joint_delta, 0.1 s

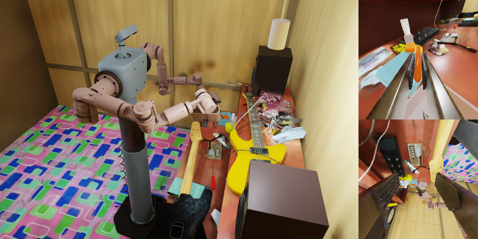R joints -4 81 21 -54 96 81 125, 522 -47 307, 2 52 -85, -99 -13 -11, 62. L joints -83 -70 72 -93 -90 61 86, 493 431 93, 69 -66 -30, -71 -69 -14, 10. Camera 781 -1244 1170, -28 78 -56, 94 34 0

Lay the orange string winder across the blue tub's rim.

R500500500500500500500499 L497501500513493503510490
